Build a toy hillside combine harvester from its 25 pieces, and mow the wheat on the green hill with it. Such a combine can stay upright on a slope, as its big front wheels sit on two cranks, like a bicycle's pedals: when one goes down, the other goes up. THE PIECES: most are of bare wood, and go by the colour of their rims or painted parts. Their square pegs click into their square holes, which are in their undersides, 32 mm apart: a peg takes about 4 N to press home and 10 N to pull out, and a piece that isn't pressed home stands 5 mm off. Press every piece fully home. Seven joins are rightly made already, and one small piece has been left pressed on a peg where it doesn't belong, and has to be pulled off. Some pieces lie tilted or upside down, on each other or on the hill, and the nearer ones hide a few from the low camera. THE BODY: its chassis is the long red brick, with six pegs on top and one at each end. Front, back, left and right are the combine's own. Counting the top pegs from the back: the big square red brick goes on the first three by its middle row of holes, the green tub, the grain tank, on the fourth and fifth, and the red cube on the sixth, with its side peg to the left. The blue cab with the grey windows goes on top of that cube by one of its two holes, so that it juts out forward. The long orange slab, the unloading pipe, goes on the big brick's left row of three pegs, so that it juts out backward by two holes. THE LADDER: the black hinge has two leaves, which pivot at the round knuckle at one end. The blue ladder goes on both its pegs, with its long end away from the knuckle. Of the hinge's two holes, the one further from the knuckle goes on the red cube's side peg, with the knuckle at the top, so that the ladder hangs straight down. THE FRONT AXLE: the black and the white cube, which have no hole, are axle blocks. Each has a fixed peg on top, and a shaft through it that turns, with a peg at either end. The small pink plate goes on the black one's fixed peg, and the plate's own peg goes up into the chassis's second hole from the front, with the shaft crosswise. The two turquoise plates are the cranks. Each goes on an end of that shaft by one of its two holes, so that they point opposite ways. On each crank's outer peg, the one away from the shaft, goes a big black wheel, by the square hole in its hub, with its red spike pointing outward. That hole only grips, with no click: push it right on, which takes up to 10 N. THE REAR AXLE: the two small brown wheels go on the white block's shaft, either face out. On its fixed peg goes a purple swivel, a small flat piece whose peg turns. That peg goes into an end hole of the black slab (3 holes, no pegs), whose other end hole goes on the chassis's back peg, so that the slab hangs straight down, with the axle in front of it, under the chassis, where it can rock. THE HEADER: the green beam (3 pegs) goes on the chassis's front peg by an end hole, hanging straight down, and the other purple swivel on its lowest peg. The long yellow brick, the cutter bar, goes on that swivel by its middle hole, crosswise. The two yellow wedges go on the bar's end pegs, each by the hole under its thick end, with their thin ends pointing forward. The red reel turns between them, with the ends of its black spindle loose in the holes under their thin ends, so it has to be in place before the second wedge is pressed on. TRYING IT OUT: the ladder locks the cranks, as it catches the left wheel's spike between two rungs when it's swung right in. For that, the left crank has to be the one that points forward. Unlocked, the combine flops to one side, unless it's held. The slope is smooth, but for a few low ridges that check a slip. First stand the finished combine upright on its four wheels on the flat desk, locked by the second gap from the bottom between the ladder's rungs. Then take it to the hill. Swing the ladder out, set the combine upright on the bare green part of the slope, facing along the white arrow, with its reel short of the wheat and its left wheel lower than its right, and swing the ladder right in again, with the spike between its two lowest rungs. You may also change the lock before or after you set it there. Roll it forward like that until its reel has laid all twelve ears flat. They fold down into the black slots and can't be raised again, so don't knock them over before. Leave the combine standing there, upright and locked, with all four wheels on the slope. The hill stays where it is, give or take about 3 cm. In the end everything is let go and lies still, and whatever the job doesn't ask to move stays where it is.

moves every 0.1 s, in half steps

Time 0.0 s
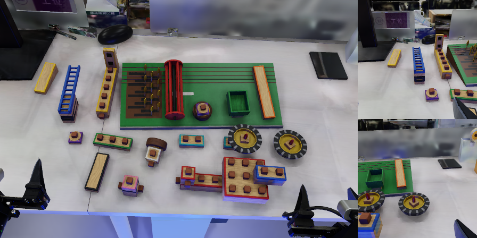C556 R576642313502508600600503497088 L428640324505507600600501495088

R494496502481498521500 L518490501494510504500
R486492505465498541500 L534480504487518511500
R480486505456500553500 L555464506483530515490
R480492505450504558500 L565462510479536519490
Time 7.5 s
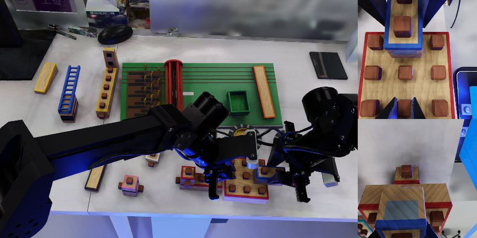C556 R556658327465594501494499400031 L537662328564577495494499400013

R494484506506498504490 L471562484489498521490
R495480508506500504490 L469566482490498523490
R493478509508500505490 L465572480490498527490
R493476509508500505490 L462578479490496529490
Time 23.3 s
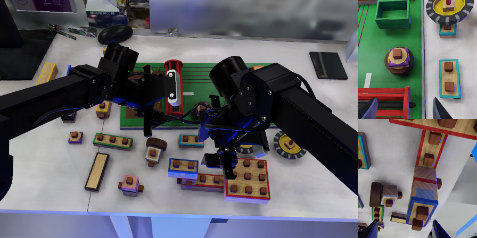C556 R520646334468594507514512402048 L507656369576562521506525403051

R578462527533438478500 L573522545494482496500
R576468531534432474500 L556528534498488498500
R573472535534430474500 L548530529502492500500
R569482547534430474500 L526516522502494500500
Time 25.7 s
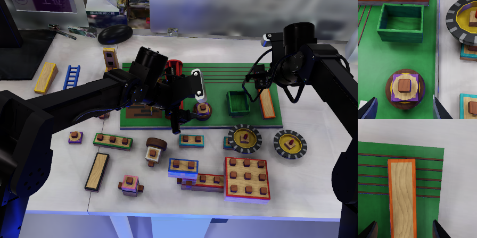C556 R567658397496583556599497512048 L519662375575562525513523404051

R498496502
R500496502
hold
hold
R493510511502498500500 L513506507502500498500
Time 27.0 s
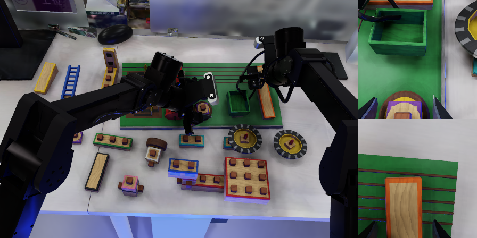C556 R565665404495582558599497513048 L526667378575561525513524404051

R498508504 L504508502
R498508502 L502508502
R498508502 L502508502
R498508500500498500460 L502508502502500500460
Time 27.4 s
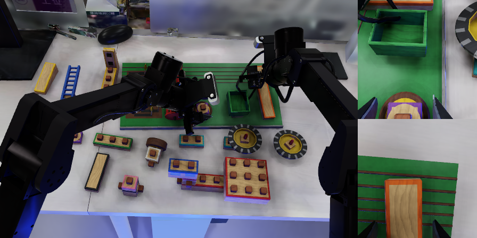C556 R565666404495581558599497513041 L527667378575561526513524404044

R498506500500498500460 L502508502502500500460
R498506500498500500466 L502508500500500500463
R500504500498500500470 L500508498498500500470
R500504498498500500470 L500506498498500500470
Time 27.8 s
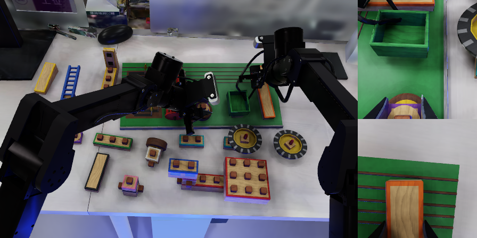C556 R565666404495581558599497513031 L527667378576560526513525404030

R500504498500500500470 L500506498500500502470
L500506498
L500506498
R499474490 L500486494
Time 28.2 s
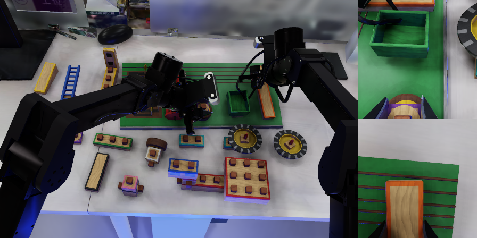C556 R565666404495581558599497513031 L527667378576560526513525404030

R501444482 L499468490
R501448484 L491444481498502500490
R500460496 L483420479498504498490
R500482500 L447434482496510496490
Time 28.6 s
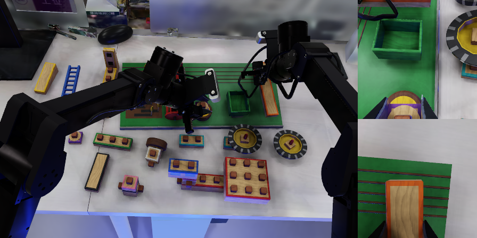C556 R565660402495582557599497514031 L525661375575562524512523403030

R500490498 L414464480490518497490
R500488500 L382486472484522499490
R500488500 L373488461484524499490
R500490500 L378488444484528497490
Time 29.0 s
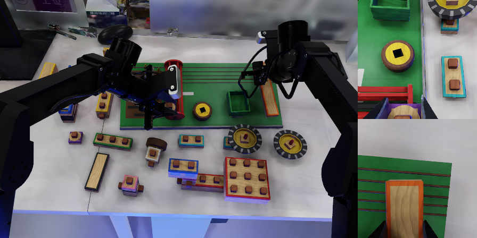C556 R565660402495582557599497514031 L502660371576565509501512401030

R500492500 L381496436486528495490
R500496500 L395502431486524497490
L407502434488520497490
L428500441492516495490
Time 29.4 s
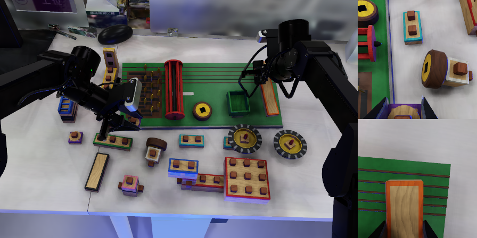C556 R565659402495582558599497514031 L481663360575566493489502401030

L440500446492512495490
L468510468496508494490
L491520485500504494490
L508512493500502494490
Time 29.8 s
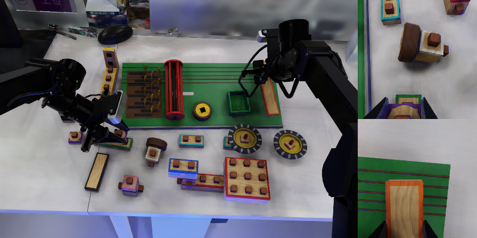C556 R565659402495582558599497514031 L475668354575565489485499401030

L510502495500500494490
L510492497500500494490
L508492497
L504492498
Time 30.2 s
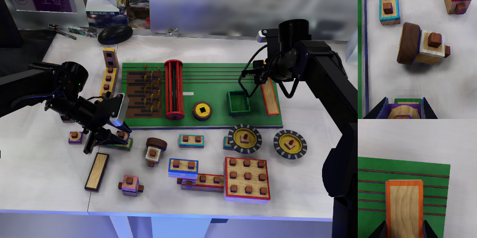C556 R565659402495582558599497514031 L476669354575565489485500401030

L504492496
L502492496
L502492496
L502492496
L502492496
L502494496
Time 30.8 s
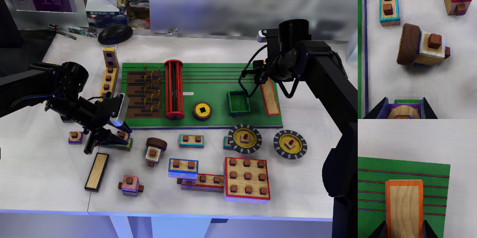C556 R565659402495582558599497514031 L476669354576564488485500401030

L502494498
L500494498
L500494500
L502494500
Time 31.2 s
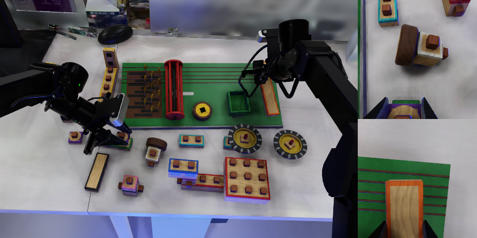C556 R565659402495582558599497514031 L476669354576564488485499401030

L502496502
hold
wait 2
L502500502
L504500502
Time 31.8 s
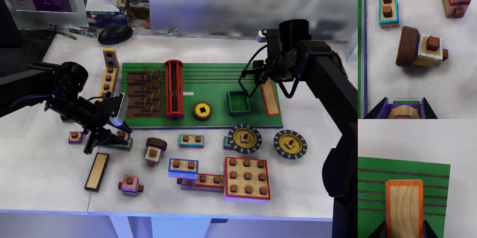C556 R565659402495582558599497514031 L477669354576564488485499401030

L506500502
L506502502
L504502502
hold
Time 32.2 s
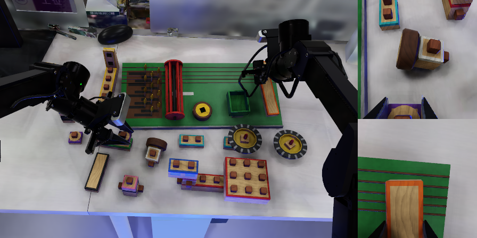C556 R565659402495581558599497514031 L477668354576563488485500401030

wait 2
L500504502
L500506500
L500506500
L500508500
L500510498
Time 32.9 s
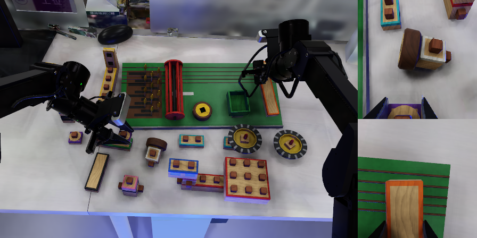C556 R565659402495581558599497514031 L478669354576563489485500401030

L500510498
L500508498
L500506498
L500506496
L500506496
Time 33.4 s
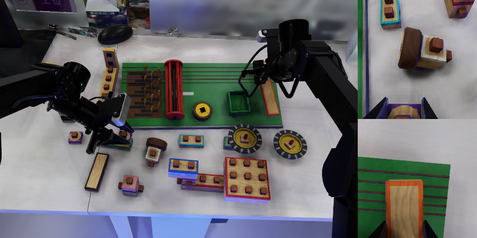C556 R565659402495581558599497514031 L478669354577563489485500401030

L500504498
L498504498
L498504498
L498504498
L498504498
L498504498
L498504498
L498504498
L498504500
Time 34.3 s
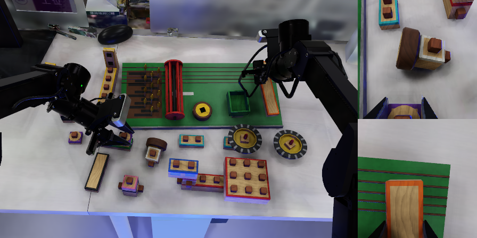C556 R565659402495581558599497514031 L478670354577563488485499401030

hold
L500496502
L500496502
L500496502
L500496502
L500496502
L500496502
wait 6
L500504500502500502490
L500506498502500504490
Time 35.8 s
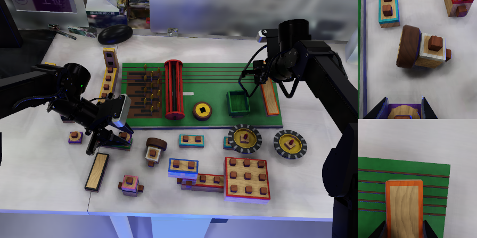C556 R565659402495581558599497514031 L477670354576564489485500401030

L500512496
L498516496498500504490
L496518496
L498516496
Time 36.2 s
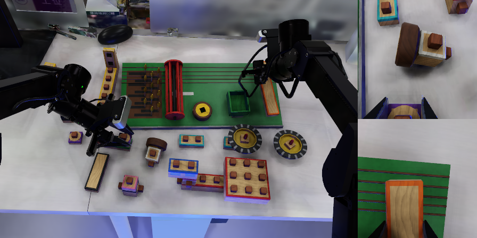C556 R565659402495581558599497514031 L477671354575565489485501401030

L496522496496500504490
L494526494494500506490
L493530492495500508490
L491534491495500508490
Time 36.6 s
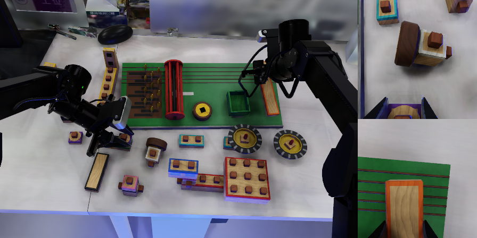C556 R565659402495581558599497514031 L477671354575565489485500401030

L489538491493500511490
L489536491493500511490
L487536489493500513490
L487542487493500515490
L487542487493500515490
L485546485491500515490
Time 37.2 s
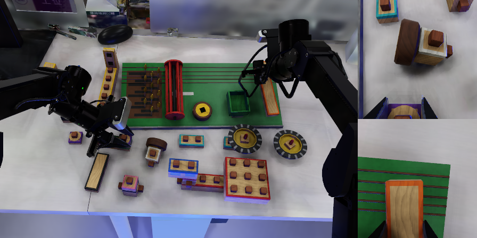C556 R565659402495581558599497514031 L477672354576564489485500401030

L483552483491500517490
L483552483491500519490
L500500500500500500490
hold
L498506498
L498506498
L500504498
L500502498
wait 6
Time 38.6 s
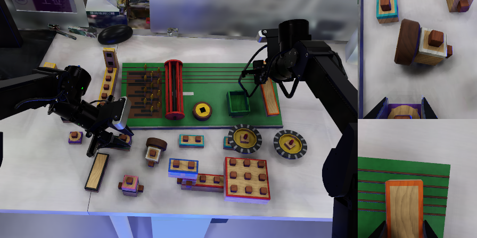C556 R565659402495581558599497514031 L477672354576564489486500401030

hold
R493496488498494500490 L500502498500500500520
R487492479496488500490 L500502498500500500520
R478486465496478498490 L500502498500500500516
R473486454494472498490
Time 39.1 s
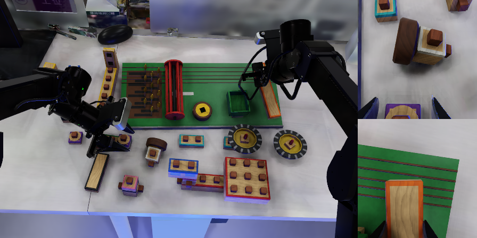C556 R562657398490582556597497522031 L477672353575565488486499401048

R468486440492466499490
R465484430492462497490
R462482416492456495490 L484486505
R458480407490450495490 L468474506
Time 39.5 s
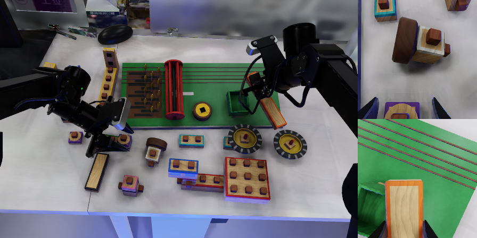C556 R556652384478585548589497546031 L476672354575565488486499401049

R457480393488444495490 L458464507
R458484381487440493490 L460460505
R461486372487438491490 L478474502
R465486368487438491490 L492488499
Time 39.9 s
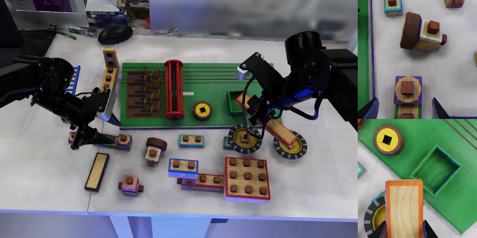C556 R548647362467589532566497575031 L469667355575565489486499401049

R469492366487438491490 L502494498
R473494366487438491490 L502494500
R479500373489444491490 L502494500
R484506381491448491490 L502496500
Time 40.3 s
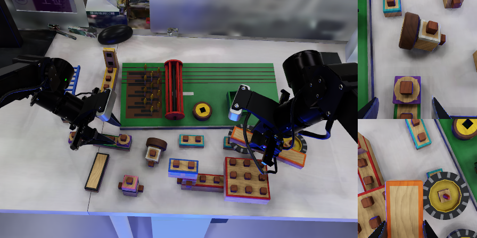C556 R544645338464592515534498594031 L469666355575565488486499401049

R487512397491454493490 L502496500
R490516406491460493490 L502496500
R495528424494468494490 L502496500
R498536438494474494490
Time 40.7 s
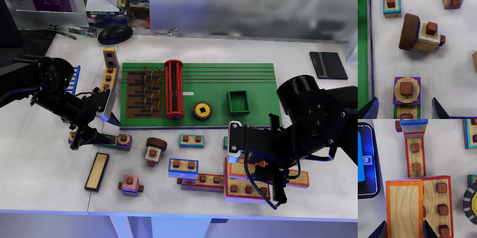C556 R542647322465594504511500599031 L469666355575565488486499401049

R500544466496486496490
R501546486498494498490
R502532498
R504516500
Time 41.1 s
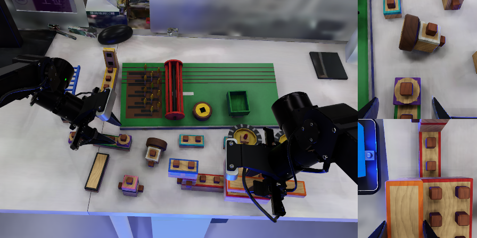C556 R542653319466594503507499600031 L470666355576564488486499401049

R504510500
R504512496
R504512496494500498490
R504512494494500498490
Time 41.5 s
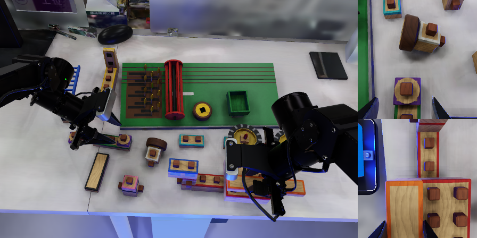C556 R542654320466594504506498600031 L470666355576564488486499401049

R502510494494500498490
R502508494
R504508494
R504508494
R502506494
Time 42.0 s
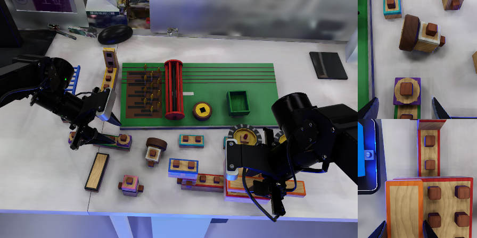C556 R542655319466594503507500600031 L470666355576564488486499401049

R502504496
hold
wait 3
R498504502
R498508502
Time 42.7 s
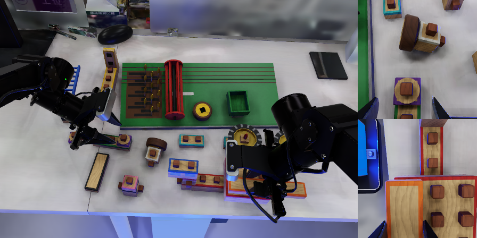C556 R543655319466594501507501600031 L470666355576564488486499401049

R498508502
R496508502
R496506502
R498504502
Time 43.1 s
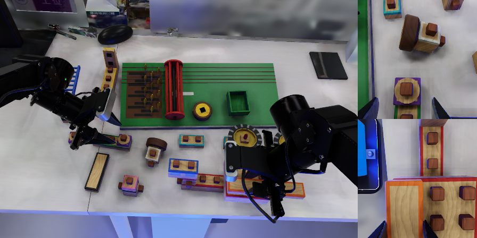C556 R542656319466594501507501600031 L470666355576564488486499401049

hold
hold
R498504500
R498506500
R498504500
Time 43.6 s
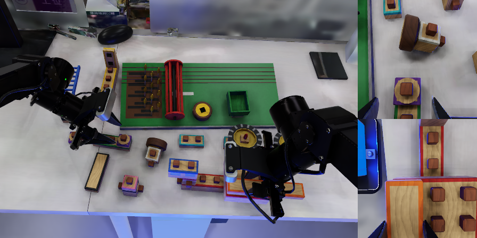C556 R542657319466594501507501600031 L470666355576564488486499401049

R498504502
R500504500
R500506500
R500506500
hold
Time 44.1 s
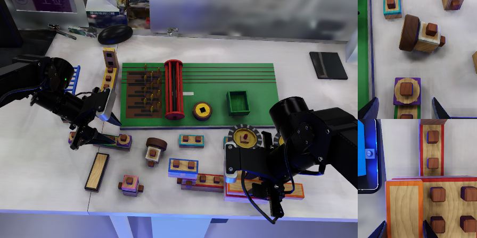C556 R543658319466594502507501600031 L470666355576564488486499401049

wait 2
R500502500
R502504500500498502490
R502510500
R502514500
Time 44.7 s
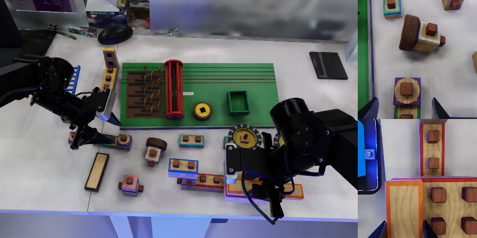C556 R543659319465594501506501600031 L470666355576564488486499401049

R504516500498500498490
R506518502
R508520503500502494490
R510522503499502492490
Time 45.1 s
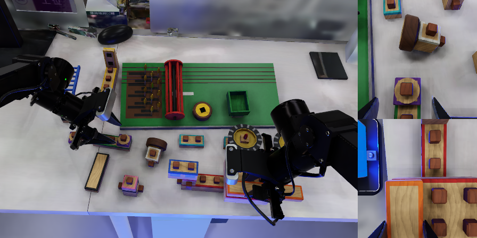C556 R543659319465593501506502600031 L470666355576564488486499401049

R510524505499500492490
R512526505499500492490
R512528505499500490490
R500500500500500500490
hold
R502502500
R502504500
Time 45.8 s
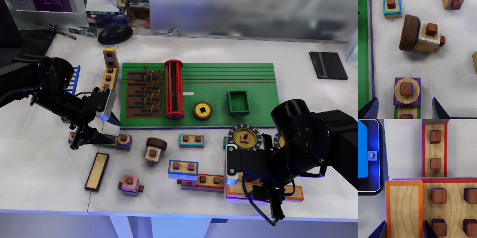C556 R543659318464593500506502600031 L470666355576564488486499401049

R502502500
R502500500
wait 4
R502502500506500498490
R502502500514500499490
R504504502512500501490
R504506506508500505490
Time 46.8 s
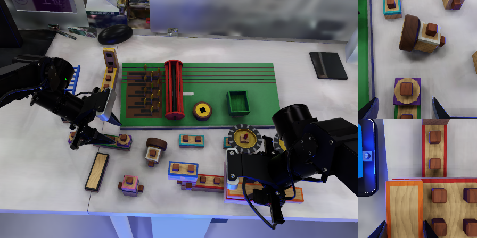C556 R542659318464593505506497600031 L470666355576564488486499401049

R504508506500500502490
R502510506494500498490
R504514506493500490490
R506516504497500486490
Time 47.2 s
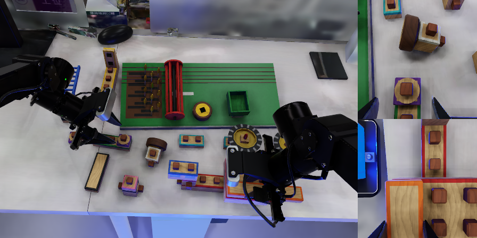C556 R543659318464593502506500600031 L470666355576564488486499401049

R506518502505500486490
R508518501511502487490
R508518503512502495490
R511520507508500501490
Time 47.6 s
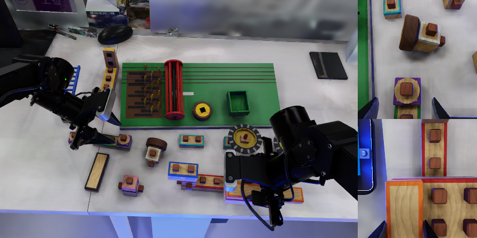C556 R542659318466594507506495600031 L470666355576564488486499401049

R511520509502500504490
R511520509496500502490
R511522507492500495490
R510522503489500489490
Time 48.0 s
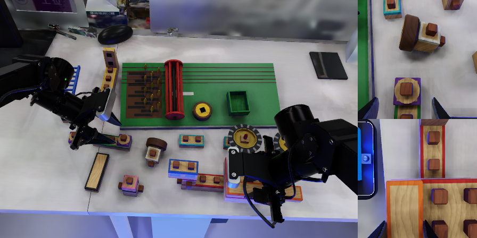C556 R543660319462592504506498600031 L470666355576564488486499401049

R500500500500500500490
R500500500500500500490
hold
hold
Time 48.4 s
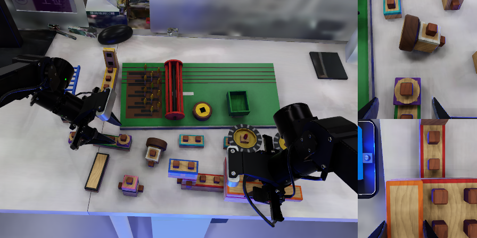C556 R543660319462593504506498600031 L470666355576564488486499401049

R502500498
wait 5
R502500498500500500514 L490502505515514509500
R502500498500500500509 L480504507529528520500
R500500500500500500506 L467508510540540529500
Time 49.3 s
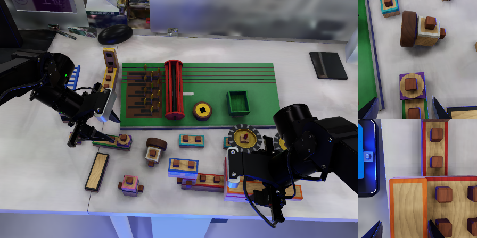C556 R543660319463593503506499600040 L468665356571570489475510404049

R496496502 L461508509543548535500
R496496502 L455504509541552535500
R496496502 L452504507539554535500
R503484508500502502500 L448500508535556536500
